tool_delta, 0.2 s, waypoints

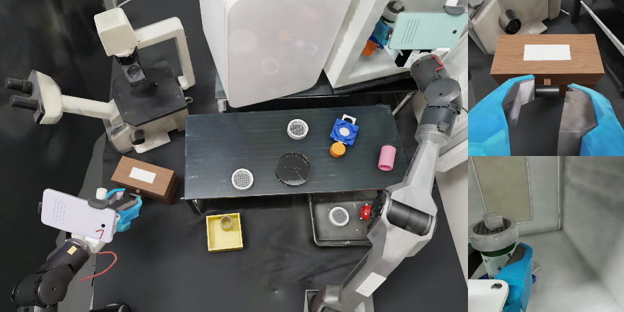R 396 589 632, -1 21 98, 100 2 1, 44. L -284 786 221, 23 63 75, 95 1 -30, 34. Camera 910, 0 92 40, 100 0 0

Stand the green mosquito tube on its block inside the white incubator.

R496500501500500500456 L500500500500500500501
